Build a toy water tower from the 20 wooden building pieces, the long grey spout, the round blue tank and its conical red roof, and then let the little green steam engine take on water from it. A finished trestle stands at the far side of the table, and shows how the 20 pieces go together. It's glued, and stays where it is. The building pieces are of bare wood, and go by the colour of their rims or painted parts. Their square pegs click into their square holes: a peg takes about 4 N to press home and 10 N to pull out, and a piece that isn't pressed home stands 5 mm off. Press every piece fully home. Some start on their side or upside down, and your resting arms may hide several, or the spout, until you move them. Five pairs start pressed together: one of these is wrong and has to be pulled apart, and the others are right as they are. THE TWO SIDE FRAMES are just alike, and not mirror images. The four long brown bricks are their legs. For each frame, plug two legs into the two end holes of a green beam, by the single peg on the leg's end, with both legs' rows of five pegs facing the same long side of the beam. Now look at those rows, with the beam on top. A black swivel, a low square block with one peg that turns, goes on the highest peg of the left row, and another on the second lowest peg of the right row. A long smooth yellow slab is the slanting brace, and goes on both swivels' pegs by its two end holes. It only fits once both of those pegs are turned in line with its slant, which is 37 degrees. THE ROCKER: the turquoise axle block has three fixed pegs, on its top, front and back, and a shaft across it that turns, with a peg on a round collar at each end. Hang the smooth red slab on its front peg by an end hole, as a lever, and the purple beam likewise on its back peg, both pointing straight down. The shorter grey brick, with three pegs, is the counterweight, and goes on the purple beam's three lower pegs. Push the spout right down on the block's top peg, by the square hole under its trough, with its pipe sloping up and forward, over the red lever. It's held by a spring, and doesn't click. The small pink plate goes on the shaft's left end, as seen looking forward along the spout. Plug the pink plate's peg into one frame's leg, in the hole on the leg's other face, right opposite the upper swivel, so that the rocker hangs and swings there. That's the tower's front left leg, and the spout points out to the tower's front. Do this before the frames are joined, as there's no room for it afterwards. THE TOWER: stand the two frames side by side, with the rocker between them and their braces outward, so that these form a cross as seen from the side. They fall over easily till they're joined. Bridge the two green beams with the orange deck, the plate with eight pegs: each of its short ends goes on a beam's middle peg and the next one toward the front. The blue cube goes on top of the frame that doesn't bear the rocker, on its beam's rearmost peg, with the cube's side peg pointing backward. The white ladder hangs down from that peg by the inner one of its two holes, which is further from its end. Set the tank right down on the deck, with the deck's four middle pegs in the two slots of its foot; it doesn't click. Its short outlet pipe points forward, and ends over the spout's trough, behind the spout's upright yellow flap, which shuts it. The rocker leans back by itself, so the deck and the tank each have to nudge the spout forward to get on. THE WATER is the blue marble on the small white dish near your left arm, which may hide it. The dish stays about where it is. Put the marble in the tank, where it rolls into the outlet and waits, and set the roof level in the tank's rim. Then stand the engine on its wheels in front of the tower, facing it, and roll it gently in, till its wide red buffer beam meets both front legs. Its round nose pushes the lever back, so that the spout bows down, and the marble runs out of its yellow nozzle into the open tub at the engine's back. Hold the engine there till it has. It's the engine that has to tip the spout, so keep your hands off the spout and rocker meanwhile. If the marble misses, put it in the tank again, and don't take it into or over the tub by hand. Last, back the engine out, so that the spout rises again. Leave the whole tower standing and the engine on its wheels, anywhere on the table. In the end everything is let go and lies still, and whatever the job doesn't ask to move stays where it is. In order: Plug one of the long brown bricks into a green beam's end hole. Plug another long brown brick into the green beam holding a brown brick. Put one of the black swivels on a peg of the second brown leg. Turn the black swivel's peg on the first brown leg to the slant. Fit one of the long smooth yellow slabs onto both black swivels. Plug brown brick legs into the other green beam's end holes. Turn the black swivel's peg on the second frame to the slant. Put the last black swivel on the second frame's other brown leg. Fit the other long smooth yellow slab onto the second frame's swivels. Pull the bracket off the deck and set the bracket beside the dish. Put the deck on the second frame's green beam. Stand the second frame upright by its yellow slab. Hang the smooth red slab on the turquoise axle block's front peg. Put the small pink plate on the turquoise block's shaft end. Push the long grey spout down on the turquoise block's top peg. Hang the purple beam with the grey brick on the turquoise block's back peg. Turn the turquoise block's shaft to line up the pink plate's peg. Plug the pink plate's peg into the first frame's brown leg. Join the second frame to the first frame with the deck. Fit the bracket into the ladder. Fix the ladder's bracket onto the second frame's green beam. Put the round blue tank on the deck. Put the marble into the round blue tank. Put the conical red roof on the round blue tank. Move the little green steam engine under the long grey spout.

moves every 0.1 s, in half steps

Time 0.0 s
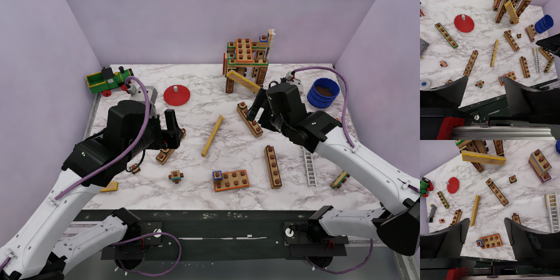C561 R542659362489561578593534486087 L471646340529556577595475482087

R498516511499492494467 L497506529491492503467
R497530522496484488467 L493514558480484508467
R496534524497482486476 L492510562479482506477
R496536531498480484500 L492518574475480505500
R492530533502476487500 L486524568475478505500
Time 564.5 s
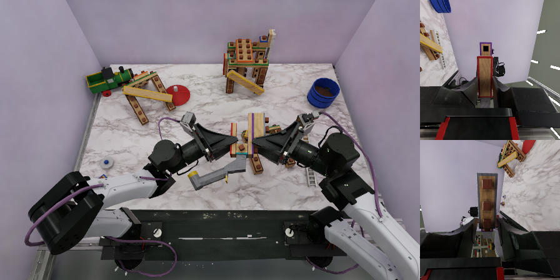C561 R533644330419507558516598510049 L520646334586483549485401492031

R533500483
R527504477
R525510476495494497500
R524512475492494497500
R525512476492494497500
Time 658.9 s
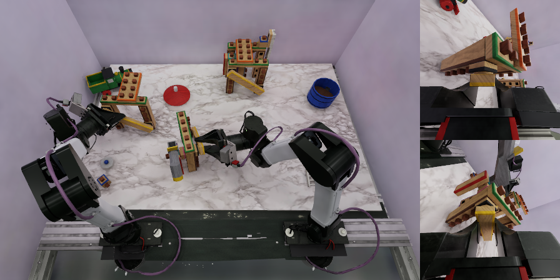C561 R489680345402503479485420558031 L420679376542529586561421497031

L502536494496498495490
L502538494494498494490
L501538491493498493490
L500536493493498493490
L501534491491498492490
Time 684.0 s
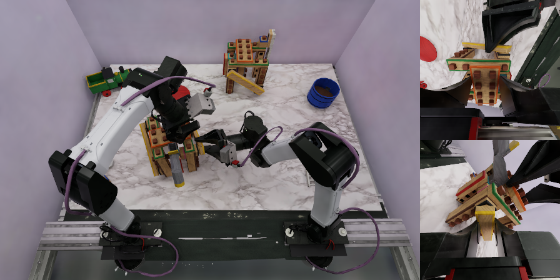C561 R489680345402503479485420558031 L479663348537592510526500404063

L501496498
L501496498
L501496498
L501498498497500505490
L504500498493500510490
L503506499493500510490
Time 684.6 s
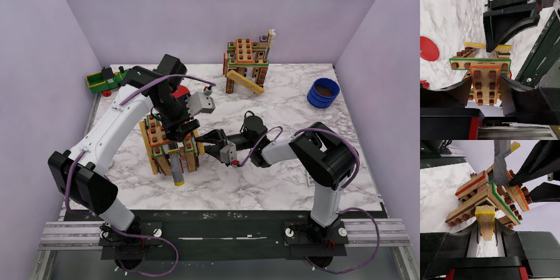C561 R489680345402503479485420558031 L479661348536593511526502403063

L502518497492500509490
L502524494493500507490
L502520494492498504490
L501520496492498504490
L501520496492498504490
L501520496492498504490
L501520496492498504490
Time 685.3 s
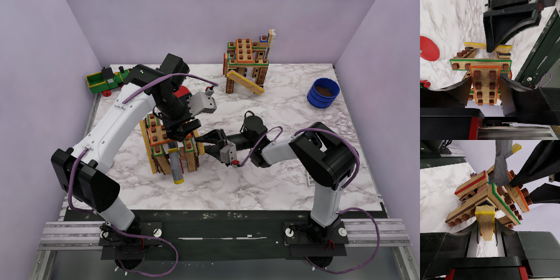C561 R489680345402503479485420558031 L479662349534593510525501403063

L501518496492498504490
L499514494495498504490
L499508494
L499504494
hold
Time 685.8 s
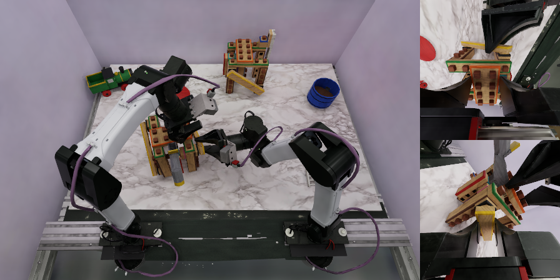C561 R489680345402503479485420558031 L479664348533594508526499403063

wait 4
R503500509500502500490 L486510488493500507490
R506500516500506500490 L474520481487498513490
R506500516 L474522481487498513490
R505500518500506500490 L475520476487500513490
R507502519500508500490 L476516472485500512490
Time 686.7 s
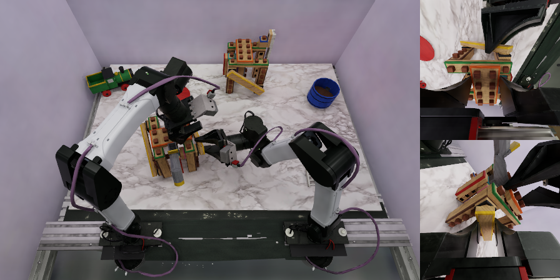C561 R489680345402503479485420558031 L479665348532594508526499403063

R507502522500510500490 L473514468484500513490
R508502524498510499490 L472514467483500515490
R508502527498512499490 L469516463483500515490
R509502530498512499490 L469516460480500516490
R507502522500510500490 L472514467484500513490
R504500515500506500490 L476514472485500512490
R502500508500504500490 L479512477488500511490
R499500504500502500490 L482512481489502509490
R500500500500500500490 L487512484492502509490
R499500497500498500490 L491510489494502506490
R499500497 L494510491495502504490
L492510490494502506490
L491510489494502506490
L491510489494502506490
L491510489494502506490
L491510489494502506490
L491510489494502506490
L492510490494502506490
L494508491495502504490
L494508491495502504490
L494508491493500503490
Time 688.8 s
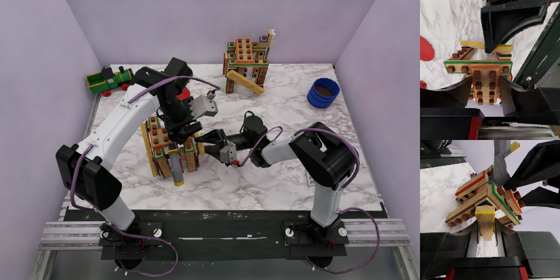C561 R489680345402503479485420558031 L479665348532595508525499403063

L494508491495500504490
L494506491495500504490
L494506491495500504490
L496506492493500503490
L496506492493500503490
L484528484486500514490
L473548475478498526490
L464564467472498532490
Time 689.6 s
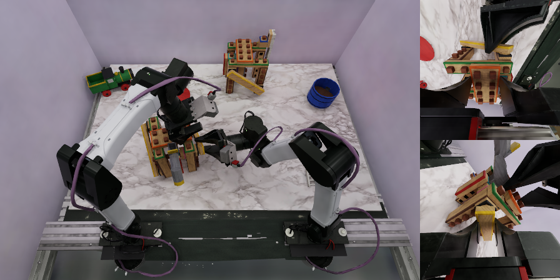C561 R489680345402503479485420558031 L479666348530595507525500403063

L458578458464498536490
L459572461466498530490
L459568461466498530490
L459564461467498528490
L459560461468498527490
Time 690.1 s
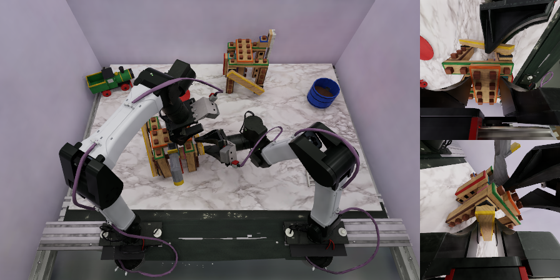C561 R489680345402503478484420558031 L479667348528596507525500403063

L459560461468498527490
L460558459468498527490
L476536475480498516490
L491510489492498504490
L499494497499498497490
L507480504506498492490
L503484502504498493490
L503484502504498493490
L501486503503498495490
L499488502
L499488502
L501488503
L502488501
L502488501
L502490501
L502490501
L502490501
L502490501
L502490501
R500500500500500500537 L502490501502500497524
R500500500500500500537 L502490501502500497524
R501498503502500501530 L502490501502500497523
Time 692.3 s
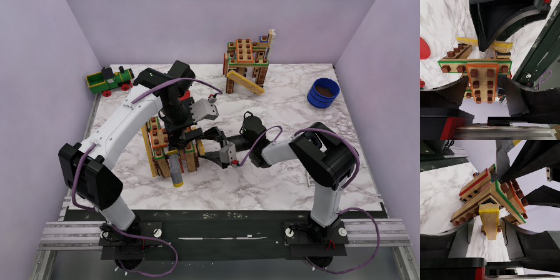C561 R489683344403505478482424563066 L478667346527596505525498403085

R497484505510500507500 L508490510506498494500
R496480507513500509500 L510492514506498494500
R497480508513500509500 L510496514505500496500
R496480507512500508500 L510498514505500496500
R498484506511500505500 L509496516505500496500
